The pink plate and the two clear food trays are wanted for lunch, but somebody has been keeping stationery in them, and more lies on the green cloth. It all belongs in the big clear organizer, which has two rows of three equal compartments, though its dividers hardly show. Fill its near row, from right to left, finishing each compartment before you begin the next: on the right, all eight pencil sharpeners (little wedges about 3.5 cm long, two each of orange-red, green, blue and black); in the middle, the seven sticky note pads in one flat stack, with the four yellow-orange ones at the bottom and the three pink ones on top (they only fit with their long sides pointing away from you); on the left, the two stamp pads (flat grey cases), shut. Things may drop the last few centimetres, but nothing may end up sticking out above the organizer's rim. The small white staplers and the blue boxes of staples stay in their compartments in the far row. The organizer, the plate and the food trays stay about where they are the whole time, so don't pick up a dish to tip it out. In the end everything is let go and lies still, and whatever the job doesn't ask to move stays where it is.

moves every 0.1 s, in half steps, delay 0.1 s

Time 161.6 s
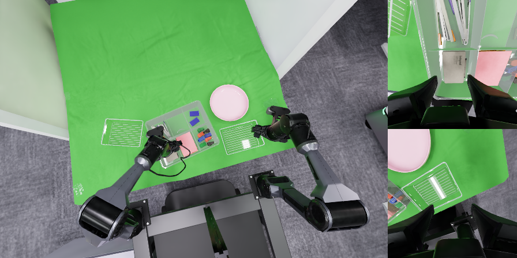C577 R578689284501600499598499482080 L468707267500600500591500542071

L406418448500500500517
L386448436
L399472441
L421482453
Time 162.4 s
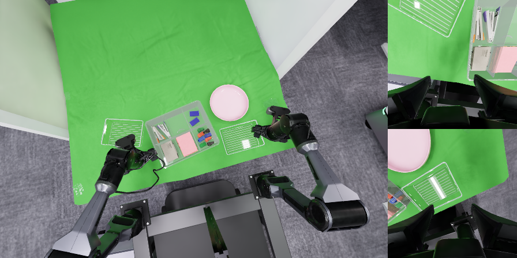C577 R578689284501600499598499482080 L445692255500600499591500543094

L500494500
L501494499
L501494499
L500496500
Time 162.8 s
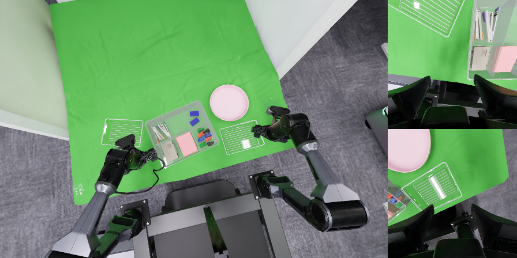C577 R578689284501600499598499482080 L445692255500600500591500542094

hold
hold
hold
hold
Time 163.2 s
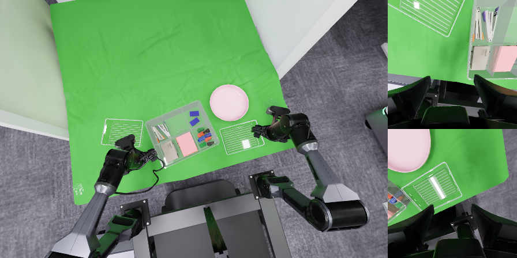C577 R578689284501600499598499482080 L445692255500600500591500542094

hold
hold
hold
hold
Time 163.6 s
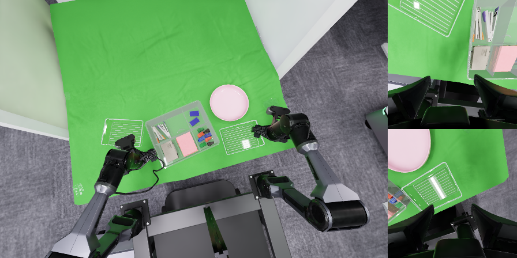C577 R578689284501600499598499482080 L445692255500600500591500542094

hold
hold
hold
hold
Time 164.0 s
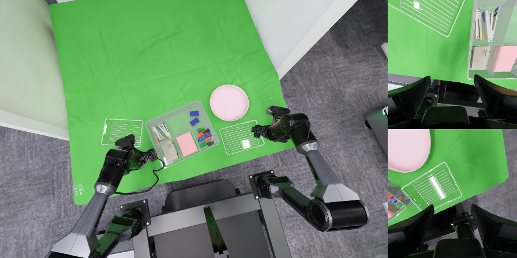C577 R578689284501600499598499482080 L445692255500600500591500542094

hold
hold
hold
hold
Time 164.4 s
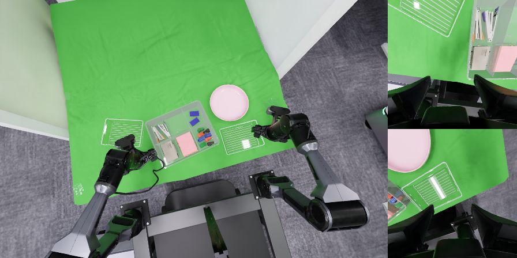C577 R578689284501600499598499482080 L445692255500600500591500542094

done
